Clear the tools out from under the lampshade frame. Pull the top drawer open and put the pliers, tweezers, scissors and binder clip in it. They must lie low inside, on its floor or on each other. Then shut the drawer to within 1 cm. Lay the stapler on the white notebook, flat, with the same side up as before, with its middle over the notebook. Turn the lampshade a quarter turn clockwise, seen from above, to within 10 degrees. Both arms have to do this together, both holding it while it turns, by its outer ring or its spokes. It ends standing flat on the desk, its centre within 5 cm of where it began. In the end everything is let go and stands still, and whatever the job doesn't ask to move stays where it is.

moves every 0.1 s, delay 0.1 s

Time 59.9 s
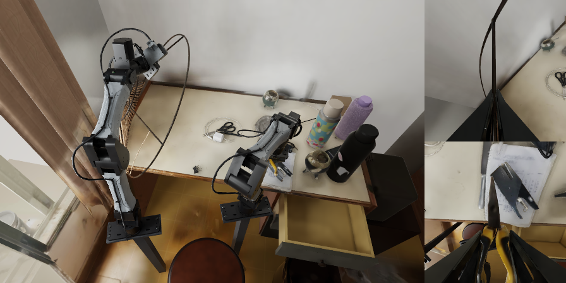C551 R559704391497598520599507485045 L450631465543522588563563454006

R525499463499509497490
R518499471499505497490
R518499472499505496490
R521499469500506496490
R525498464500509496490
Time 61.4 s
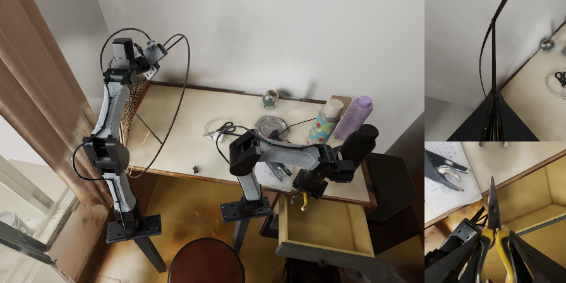C551 R587707356510598517581502442045 L450631465543522588563563454006

R532505482504506494490
R537508479504508494490
R528505484503505495490
R529508488504504495490
R533511488504505494490
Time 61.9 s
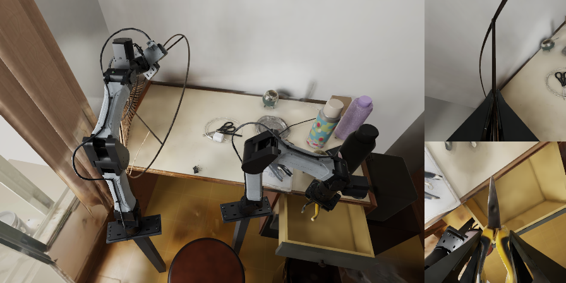C551 R598712348515597519575501434045 L450631465543522588563563454006

R538516486505506494490
R527511490504505496490
R527512493504504496490
R531515495504504494490
R537521494505505494490
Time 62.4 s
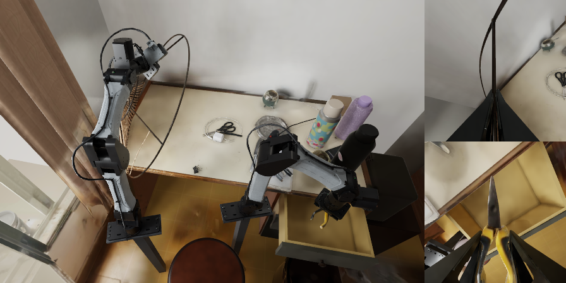C551 R610720344520596521572500430045 L450631465543522588563563454006

R526517496505504497490
R524518497505504497490
R528520496504504495490
R532525496505505495490
R523519497505504497490
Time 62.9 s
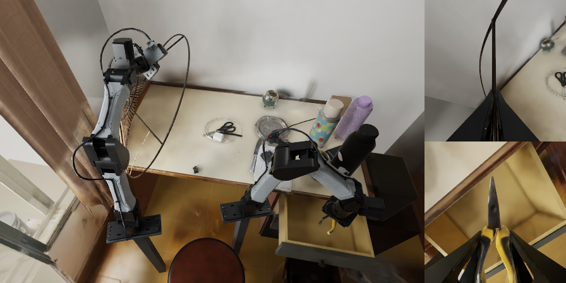C551 R620732342524594523569500428045 L450631465543522588563563454006

R521521497505504497490
R524523496504504495490
R525530496504504495490
R517523497504503497490
R514525498504503498490
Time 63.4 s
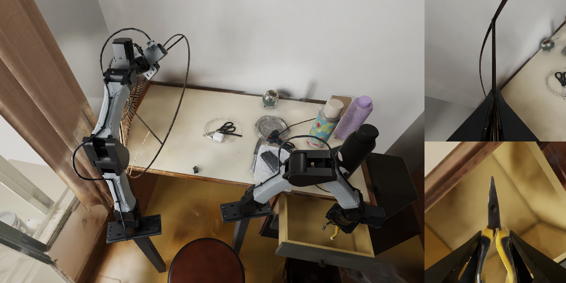C551 R628745342527593526567501426045 L450631465543522588563563454006

R516528497503503497490
R516534497503503497490
R511527498504502499490
R509522498503502498490
R510517498503502497490
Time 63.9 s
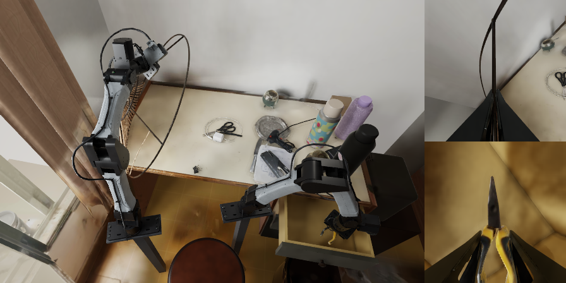C551 R631759341527592527566502425045 L450631465543522588563563454006

R509516497502502497490
R506515498503502498490
R506512498502502498490
R506508498502502498490
R506507498502502498490
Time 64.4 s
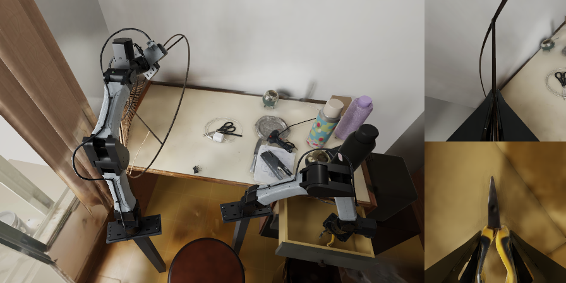C551 R633766341528592527566502425045 L450631465543522588563563454006

R506506497502502497490
R506507497502501497490
R506507498502501498490
R504505498
R506501498502501498490
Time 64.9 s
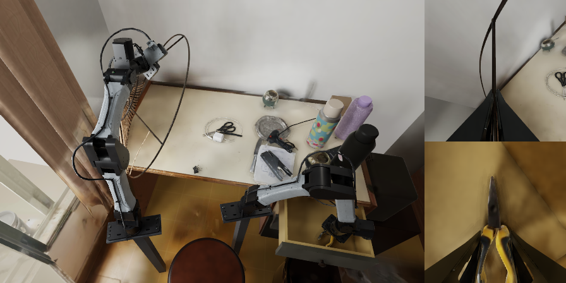C551 R633770341528592528566503425045 L450631465543522588563563454006

R507498497502501497490
R507498497502501497490
R506498497502501497490
R506498497501501497490
R506498497501501497490
R505498498502501498490
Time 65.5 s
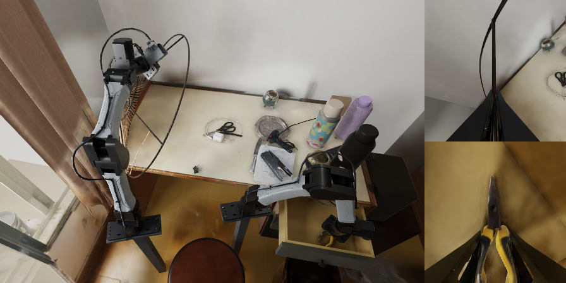C551 R633770341528592528566503425045 L450631465543522588563563454006

R505498498
R505498498
R504499498
R504499498
R504499498
R504499498
R504498498
R504498498
R504498498
R504498498
R504498498
R504498498
R504498498
R504499499
R502500500
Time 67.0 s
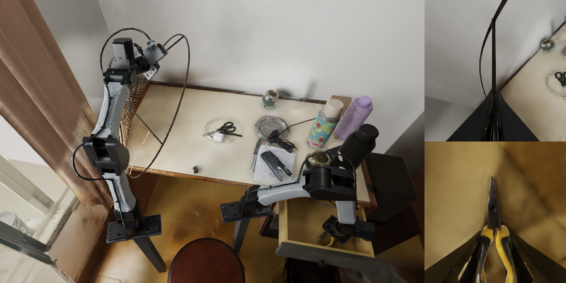C551 R634770341529591529565503424045 L450631465543522588563563454006

hold
hold
R501500499500501499518
R501500499500501499518
R500500500500501500515
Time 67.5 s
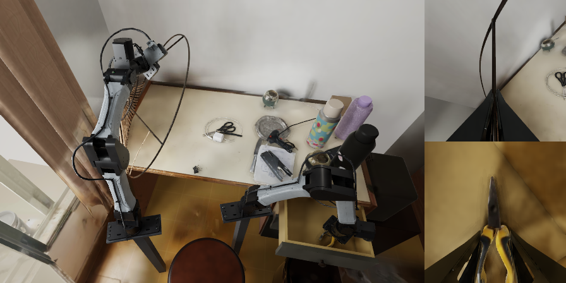C551 R635770341531591529565502424053 L450631465543522588563563454006

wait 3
R498501500
hold
R498486500
R498472500
R495450502
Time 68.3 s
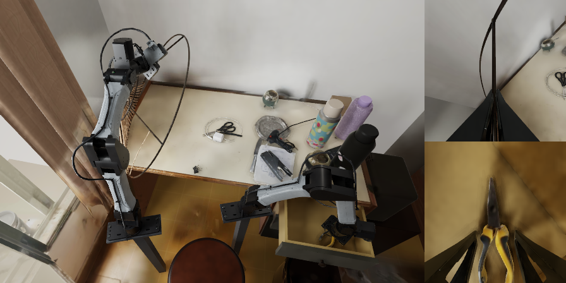C551 R634770341529591529565504424061 L450631465543522588563563454006

R497430502499502497500
R489423506498504496500
R478429511499505497500
R463440516499507500500
R456447520499507503500
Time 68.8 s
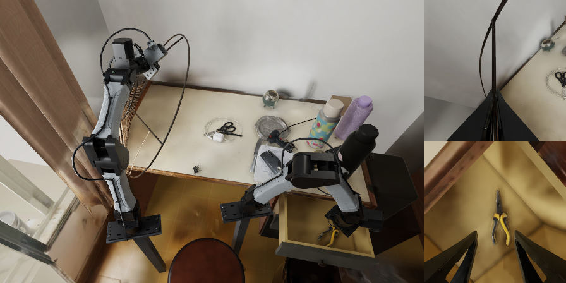C551 R628744342531591529561504421061 L450631465543522588563563454006

R453451523499508503500
R453454521498509502500
R450457522498510503500
R448460524498511504500
R449464527498511505500
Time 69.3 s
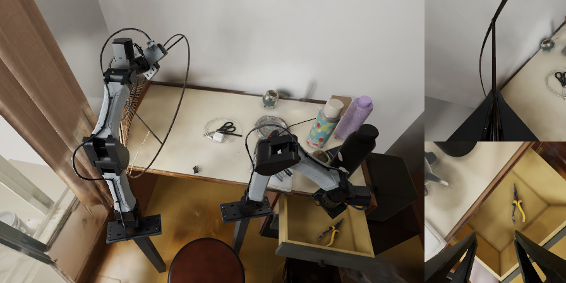C551 R610723352530591527553508416061 L450631465543522588563563454006

R449467529498512505500
R455476527498512505500
R461482523498512505500
R464487521497512506500
R475493512497510505500
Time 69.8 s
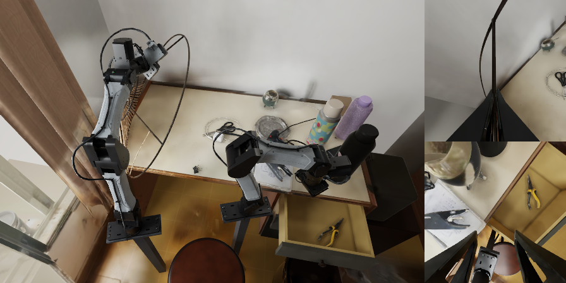C551 R592709366527593525544512411061 L450631465543522588563563454006

R478491513497510503500
R476489517497510503500
R472485524497510503500
R483486515497509500500
R484487515497511500500
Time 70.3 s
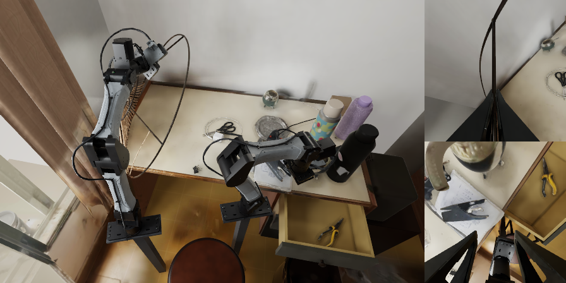C551 R581706376520595524537515408061 L450631465543522588563563454006

R481488519497511502500
R476487526497511502500
R485489517498511500500
R486492517498512501500
R484493520497512502500
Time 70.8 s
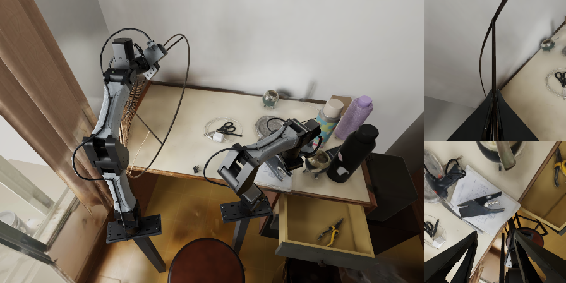C551 R573702387517596522530516406061 L450631465543522588563563454006

R479493528496511503500
R486495518496510502500
R487496518497511501500
R485497521497511501500
R480497529496511502500
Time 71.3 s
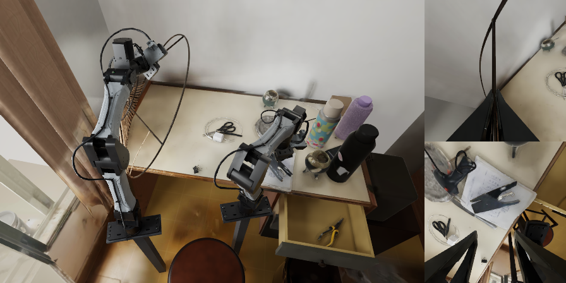C551 R565700398512598519522516404061 L450631465543522588563563454006

R487498519496510501500
R488499519497511501500
R486499523497511501500
R481500531497510502500
R487501522497508501500
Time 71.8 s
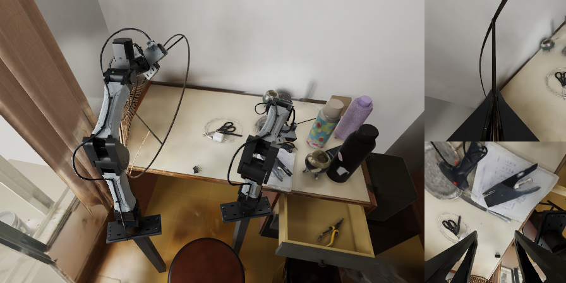C551 R557700411507599515512514402061 L450631465543522588563563454006

R487502522498509501500
R485502528498509501500
R481504535498509502500
R486503525499507502500
R486504525499508502500
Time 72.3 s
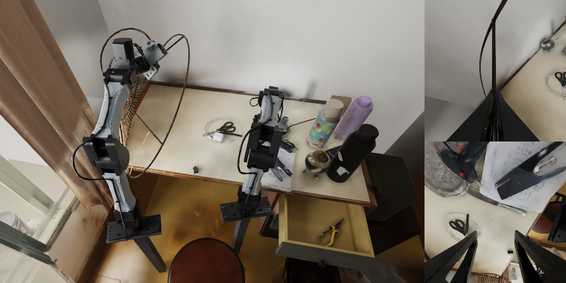C551 R551702422503599510502510401061 L450631465543522588563563454006

R484505529499508502500
R480508536498508503500
R485507525498506502500
R485507525498507502500
R483508529498507502500
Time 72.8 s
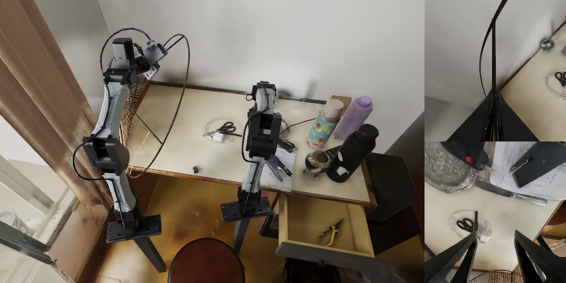C551 R545705434499600507493507400061 L450631465543522588563563454006

R479513535498507503500
R484511523498506502500
R485513522498506502500
R484514526498506502500
R481519529497506502500
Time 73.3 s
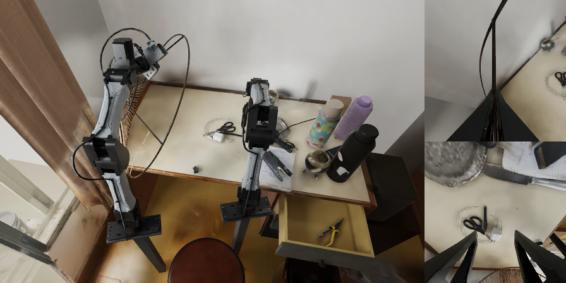C551 R539710446495600505485504401061 L450631465543522588563563454006

R484517520497505502500
R488516513498504501500
R491515510
R491517508500502500500
R492517505
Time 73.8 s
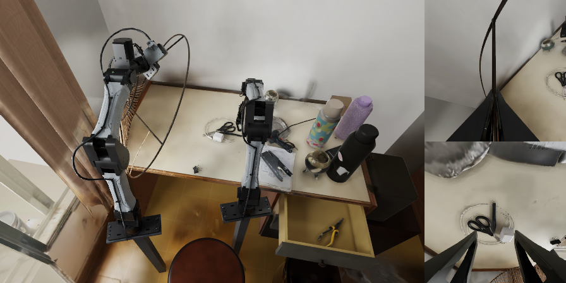C551 R535717454491600504478502402061 L450631465543522588563563454006

R493516500497501499500
R494517497496500499500
R494517497496500499500
R494516496496499499500
R494516496496499499500
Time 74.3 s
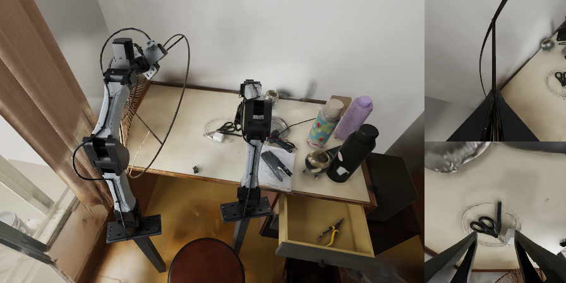C551 R533721457490599505476502403061 L450631465543522588563563454006

R494516496496499499500
R495514495497499499500
R496511494497499498500
R496509493497499498500
R496508492497499498500
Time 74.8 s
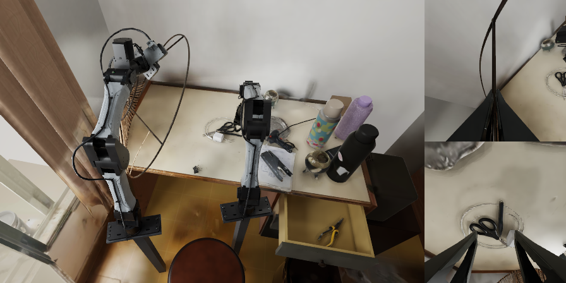C551 R533723458489599505475502403061 L450631465543522588563563454006

R497509492497499498500
R497508492497499498500
R497507492497498498500
R497507493497498498500
R497507493497498498500
R497507493497498498500
R497507493497498498500
R497507493497498498500
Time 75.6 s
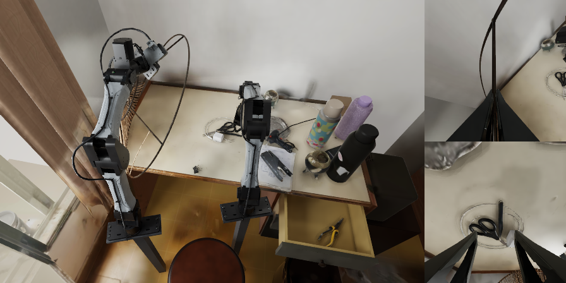C551 R532723458489599505475502403061 L450631465543522588563563454006

R498507493497498498500
R500505495
R501504496
R502503497
R502503497
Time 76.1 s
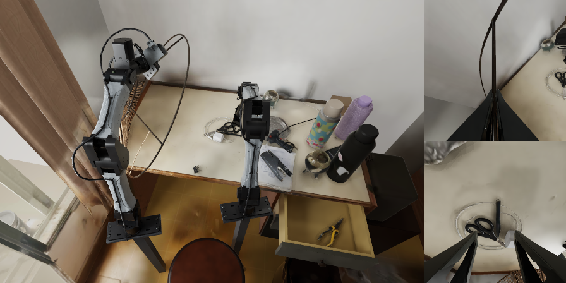C551 R531724457489599503476500403061 L450631465543522588563563454006

R502502498
R502502498
R502502498
R502502498
R502502498
R502502498
R502502498
R501502499
R501501499
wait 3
R501507499500500499468
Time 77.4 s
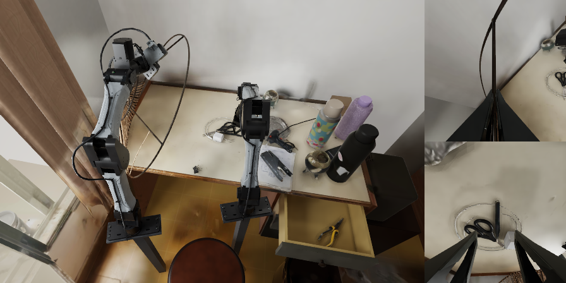C551 R531725457490599502476500403061 L450631465543522588563563454006

R500513498500501500468
R498519496499501500485
R498520496
R497519497
R498516498
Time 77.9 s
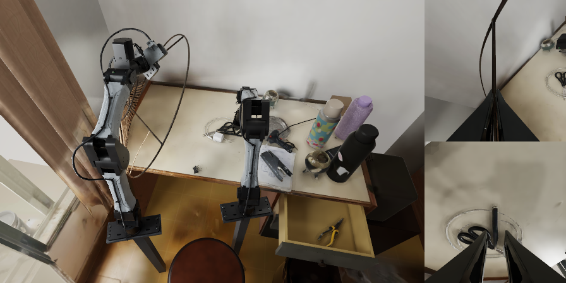C551 R531731455490600501477499403030 L450631465543522588563563454006

R499513499
R499508499
R500507499
R499507500501502499500
R499508500
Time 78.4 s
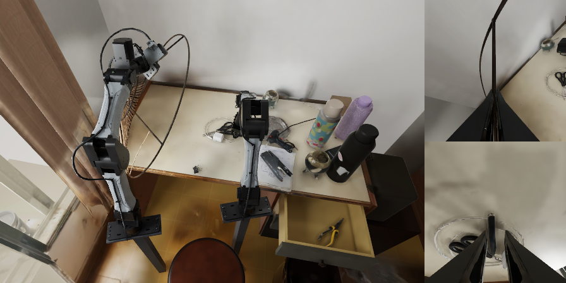C551 R530736454490600501477499403030 L450631465543522588563563454006

R499508500
R499509499
R499509497
R500509496
R500509496
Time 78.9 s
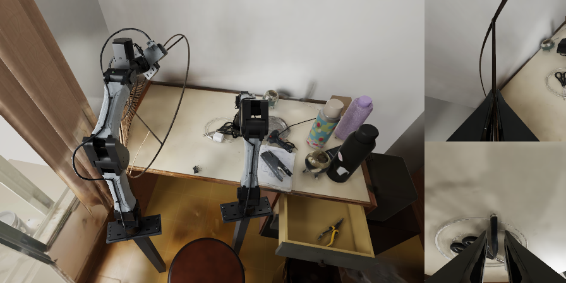C551 R530736455491600503476501403030 L450631465543522588563563454006

R500509496
R499509496
R500509496
R500509496
R500509496
R500507496498502500495
R500506496498502500495
R500506495498502500492
R500506496498501500492
R500506496498501500492
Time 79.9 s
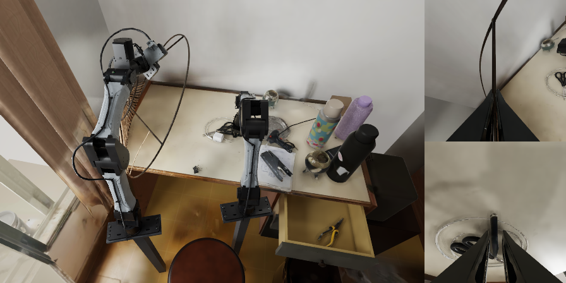C551 R530736455491600503476501403021 L450631465543522588563563454006

R500506496498501500492
R500506496498501500492
R500506496498501500494
R500506496498501499495
R500506496498501499495
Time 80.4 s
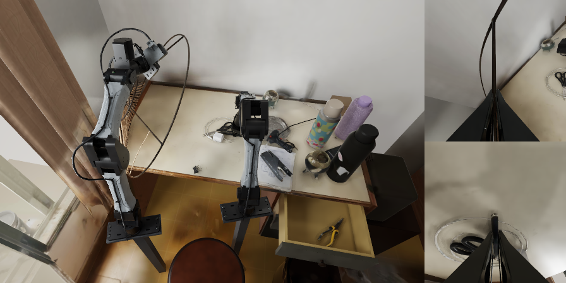C551 R530736455490599503476501403010 L450631465543522588563563454006

R501494496498501500495
R502482496498501500506
R508467489500501498500
R514452487504500497500
R523440479509498496500
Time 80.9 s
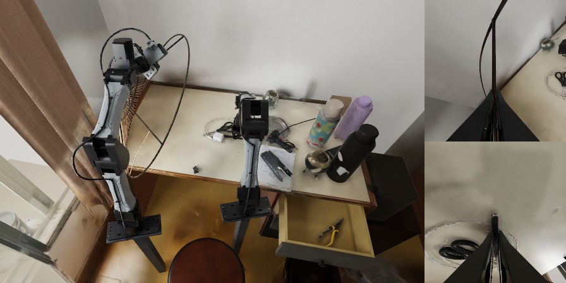C551 R530735450491599495476493403010 L450631465543522588563563454006

R529435469511497495500
R531447465509496494500
R528460467508496494500
R525468468506495495500
R519475477505496496500
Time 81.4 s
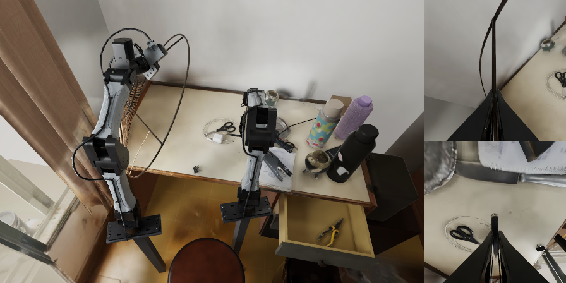C551 R538718436496600501478500402010 L450631465543522588563563454006

R520474478506496496500
R521474473506496495500
R524471466506497495500
R519474476506497495500
R519476476506496495500
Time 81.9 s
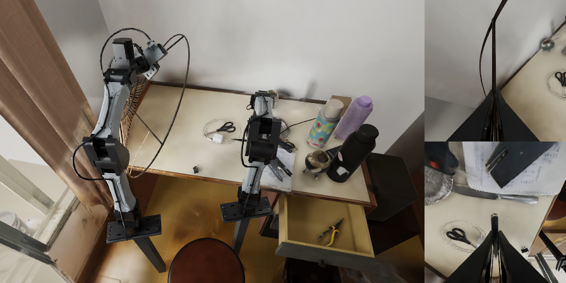C551 R545711424500600502481502402010 L450631465543522588563563454006

R521479472505495495500
R524477465505496495500
R519479475506496495500
R519481475505495495500
R522484471504494496500
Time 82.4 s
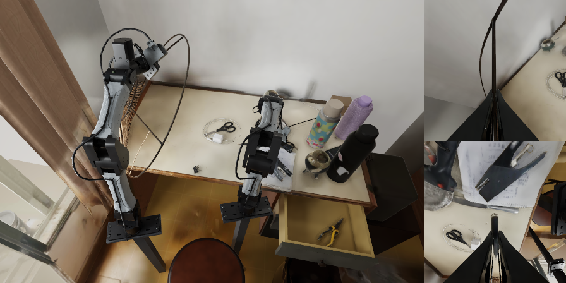C551 R552705413505600505484506401010 L450631465543522588563563454006

R526483464504494495500
R520484474504494495500
R520486475504493495500
R523489471503493495500
R527488465503493495500
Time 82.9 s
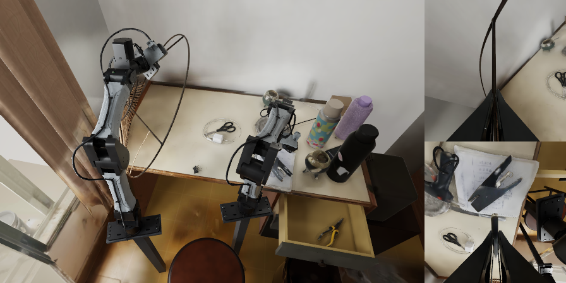C551 R560702402507600506487507401010 L450631465543522588563563454006

R519489474503492495500
R520491475503491496500
R523494471502491496500
R527495467502491496500
R518494476502491496500
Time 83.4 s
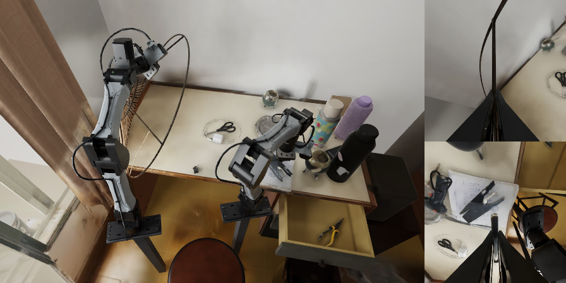C551 R571701390510599506490507401010 L450631465543522588563563454006

R519496478502490497500
R523498475502490497500
R528501471502490497500
R521501481502490498500
R522503483502489498500
